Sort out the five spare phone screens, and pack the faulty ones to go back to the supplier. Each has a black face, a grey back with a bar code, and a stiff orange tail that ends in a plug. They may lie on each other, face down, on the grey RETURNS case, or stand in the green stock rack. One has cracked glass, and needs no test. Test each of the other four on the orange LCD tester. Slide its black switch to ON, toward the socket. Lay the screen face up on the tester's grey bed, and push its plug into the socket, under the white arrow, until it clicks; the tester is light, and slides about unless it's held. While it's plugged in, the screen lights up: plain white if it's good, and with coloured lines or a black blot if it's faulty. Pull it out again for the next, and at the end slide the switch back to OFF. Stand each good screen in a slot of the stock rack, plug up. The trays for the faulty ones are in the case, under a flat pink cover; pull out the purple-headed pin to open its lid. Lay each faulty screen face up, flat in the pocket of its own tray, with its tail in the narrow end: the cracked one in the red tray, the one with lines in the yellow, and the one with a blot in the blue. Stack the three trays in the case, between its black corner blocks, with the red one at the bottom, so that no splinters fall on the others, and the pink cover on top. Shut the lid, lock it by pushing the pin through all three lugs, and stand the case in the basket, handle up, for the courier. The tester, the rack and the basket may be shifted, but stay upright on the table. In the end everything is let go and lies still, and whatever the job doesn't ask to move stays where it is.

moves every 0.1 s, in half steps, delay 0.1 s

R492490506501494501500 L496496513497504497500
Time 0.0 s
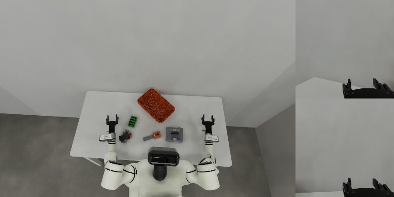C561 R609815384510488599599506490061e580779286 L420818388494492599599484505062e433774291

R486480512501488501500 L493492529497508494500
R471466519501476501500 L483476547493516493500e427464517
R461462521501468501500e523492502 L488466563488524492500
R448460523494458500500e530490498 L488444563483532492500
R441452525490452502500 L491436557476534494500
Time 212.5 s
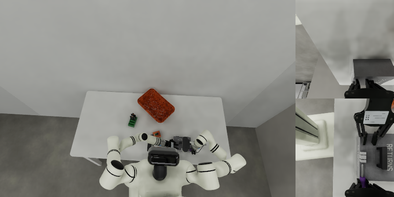C561 R573838322500600501508499600014e610758285 L547837329581559493508500600020e440765312

R490500502 L489514500
R490500499 L489514500
R490500499 L489514500
R489500500 L489514500
R485500502 L489512500
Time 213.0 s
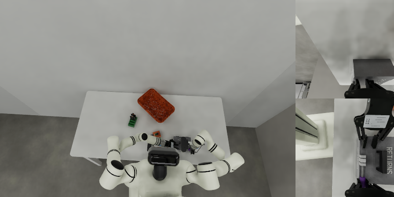C561 R571838323501600501508499600014e608760286 L547837329581559493508500600020e440765312

R483500501 L489512500
R479500502 L489512500
R485498502 L489512500
R489498500 L489512500
R489498500 L489514500
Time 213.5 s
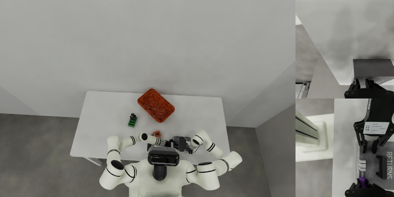C561 R568838323500600501508499600014e607761288 L547837329581559493508500600020e440765312

R486500501 L489514500
R489500500 L489514500
R489500500 L489514500
R487498502 L489514500
R489498500 L489514500
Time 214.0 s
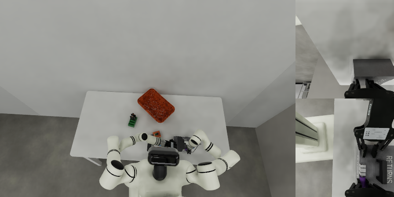C561 R565838323500600501508499600014e605762290 L547837329581559493508500600020e440765312

R496500502 L489512500
L489512500
L489512500
L489512500
L489514500
L489514500
L489514500
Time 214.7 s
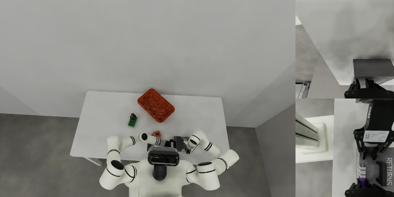C561 R564838323500600501508499600014e604762291 L547837329581559493508500600020e439764312

L489514500
R500500500500500500517 L479502502
R500500500500500500517 L466490504
R500500500500500500514 L452470510
R501500501 L445454512
R502484504 L449462510
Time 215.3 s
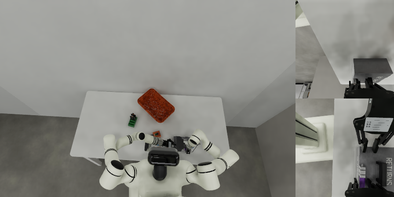C561 R564838323501600501508499600029e604762291 L541832329580560493509501600020e433761313

R500468506 L458474507
R500446508 L477488504
R502430510500500503500 L489500506
R501444514502498527506 L497502503
R502464515505498548506
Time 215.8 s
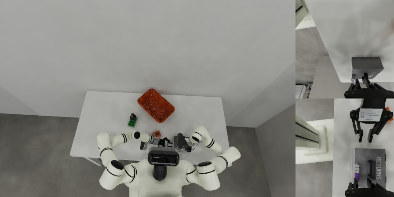C561 R562826326495600502507499600030e606759293 L535827330580560493509500600020e426757315

R512488514501506566500
R508500518502506581500
R508504518500510579500
R501502517500510576500
R495520517499506551500
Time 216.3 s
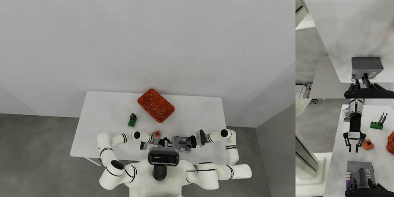C561 R563823332437577506506498600035e612758276 L535827330579560493509500600020e426757315

R492540517498504528500
R482536513500500511500
R476526508
R485512505
R494504500
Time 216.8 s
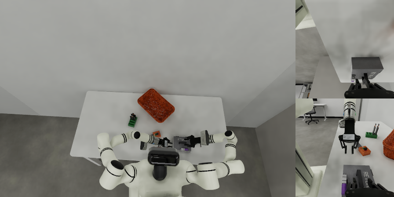C561 R561830336424564508509499600035e607762282 L535827330579560493509500600020e426757315

hold
hold
R493506499
R489512498
R486514498
R484514499
